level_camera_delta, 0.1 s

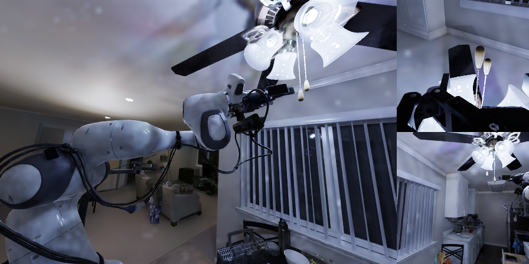R 279 -206 410, 96 -24 12, -12 -1 99, 88. Camera 867, -1 -16 99, 100 -6 0

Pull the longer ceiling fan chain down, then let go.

R495511499499500504499
